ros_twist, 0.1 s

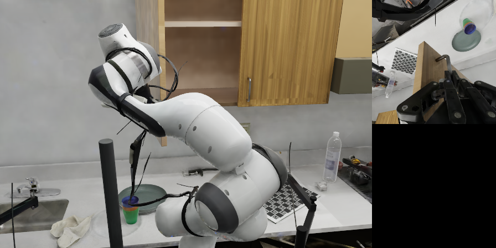R 223 75 583, 39 -38 -84, 70 71 1, 9. Camera -786 341 907, 88 -35 -32, -36 -93 0

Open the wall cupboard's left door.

twist: {linear: {x: 0.005, y: 0.030, z: 0.000}, angular: {x: 0.00, y: 0.00, z: 0.00}}
gripper: {position: 0.000}
